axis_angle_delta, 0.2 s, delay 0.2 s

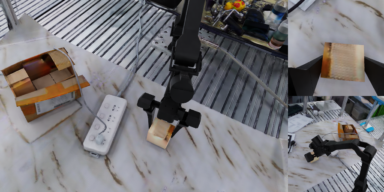R 400 126 53, 49 7 -87, 13 -99 0, 64. Camera 762 200 690, -56 -23 -80, -49 87 9

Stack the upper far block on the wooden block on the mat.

position: 0.0 -0.1 -0.1; rotation: 0.49 -0.87 -0.09 0.5; gripper: 7.9
